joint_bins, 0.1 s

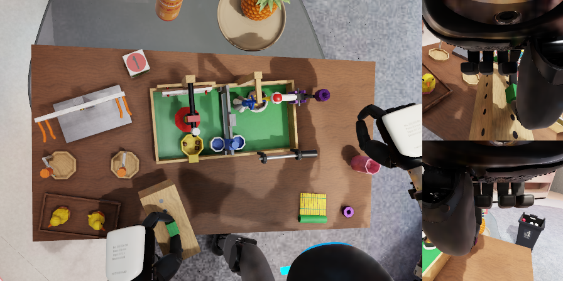R joints -25 -69 -35 12 -37 -38 14, 335 -261 306, 39 12 -91, -88 -24 -41, 0, tips -29 -88 199, -26 -103 207, -11 -72 124, 12 -75 124, 33 -86 130. L joints 34 56 -12 -49 12 7 39, 109 130 301, 29 -60 -75, 92 39 4, 25, tips 3 81 199, 4 124 206, 10 76 122, 32 81 120, 54 87 122. Camera 314 189 1016, -4 -18 -98, 3 -98 18

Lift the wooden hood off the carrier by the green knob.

128 128 128 128 128 128 128 0 128 128 128 128 128 128 128 128 128 128 128 128 128 128 128 110 127 120 131 130 135 120 0 128 128 128 128 128 128 128 128 128 128 128 128 128 128 128
